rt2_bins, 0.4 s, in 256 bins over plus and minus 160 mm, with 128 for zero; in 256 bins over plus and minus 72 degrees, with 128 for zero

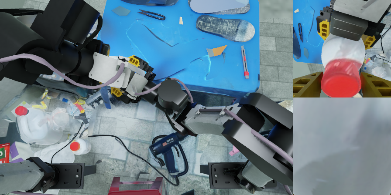R 298 71 653, 57 82 -6, 78 -51 36, 78. L 267 102 765, 29 -25 -92, -90 26 -35, 47. Camera 52 -13 1223, 29 1 -96, -1 -100 -2

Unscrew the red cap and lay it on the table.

0 128 128 128 128 128 128 98 128 129 129 115 145 180 157
